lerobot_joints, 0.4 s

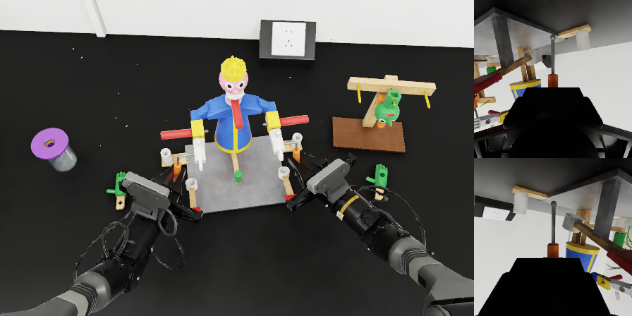R joints 5 124 -66 -43 -49 17, 531 -145 104, 83 53 -18, -56 82 -15, 13. L joints -22 120 -57 -1 -46 8, 504 96 108, 92 -36 -17, 39 91 14, 13. Camera 135 -4 824, 49 -2 -87, -3 -100 1
{"right_j1.pos": 5.1, "right_j2.pos": 124.1, "right_j3.pos": -65.6, "right_j4.pos": -42.9, "right_j5.pos": -49.3, "right_j6.pos": 17.0, "right_grip.pos": 15, "left_j1.pos": -21.9, "left_j2.pos": 120.5, "left_j3.pos": -57.3, "left_j4.pos": -0.6, "left_j5.pos": -46.3, "left_j6.pos": 7.8, "left_grip.pos": 15}

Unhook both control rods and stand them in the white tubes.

{"right_j1.pos": -1.8, "right_j2.pos": 127.1, "right_j3.pos": -78.0, "right_j4.pos": -60.0, "right_j5.pos": -50.7, "right_j6.pos": 37.7, "right_grip.pos": 0, "left_j1.pos": -11.4, "left_j2.pos": 119.3, "left_j3.pos": -61.0, "left_j4.pos": 21.1, "left_j5.pos": -45.5, "left_j6.pos": -11.5, "left_grip.pos": 0}
